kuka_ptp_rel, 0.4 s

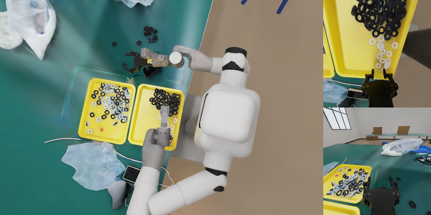R joints -20 10 0 -121 10 24 5, 462 -228 152, 96 14 -25, 15 -99 0, 70. L joints -99 35 124 -129 -106 60 25, 220 110 56, 0 0 -100, -99 -14 0, 35. Camera 228 110 1465, 2 -11 -99, -98 -18 0

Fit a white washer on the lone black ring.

L: PTP_REL {A1 -0.79, A2 -2.58, A3 5.61, A4 1.15, A5 10.17, A6 -3.52, A7 -7.75}
L: GRIP(34.8)
